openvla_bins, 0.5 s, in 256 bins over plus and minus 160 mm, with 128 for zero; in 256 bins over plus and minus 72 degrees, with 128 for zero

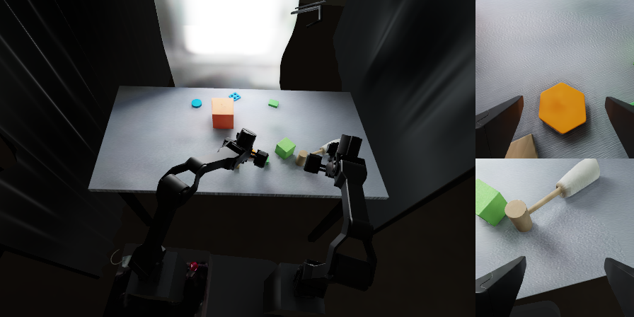R 323 34 902, 13 -2 99, 96 26 -12, 69. L 49 -34 1081, 30 -16 94, 90 38 -23, 72. Camera 929, 3 -54 -84

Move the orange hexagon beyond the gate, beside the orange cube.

128 128 128 128 128 128 204 128 135 139 128 128 128 112
